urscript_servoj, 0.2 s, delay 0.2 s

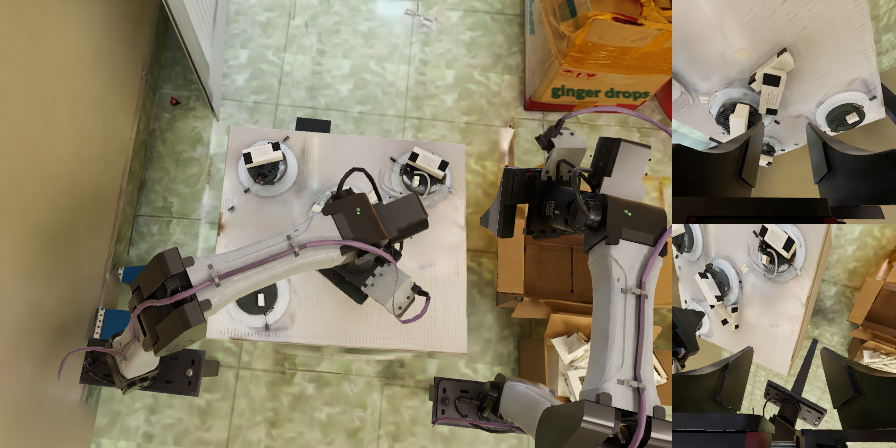R joints -8 82 73 -59 -28 -12, 293 -276 190, 39 42 -82, 24 -90 -35, 84. L joints -59 120 106 -76 6 64, 214 -18 111, -8 -6 -100, -83 55 3, 52. Camera 31 -28 1037, 25 3 -97, 11 -99 0
servoj([-0.1375, 1.4229, 1.2741, -1.0363, -0.4919, -0.2045]) # right
rq_move(8) # right
servoj([-1.0311, 2.0958, 1.8555, -1.3181, 0.0982, 1.1230]) # left
rq_move(102) # left

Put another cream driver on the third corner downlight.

rq_move(9) # right
servoj([-1.0255, 2.1930, 1.9813, -1.3874, 0.1528, 1.3463]) # left
rq_move(100) # left
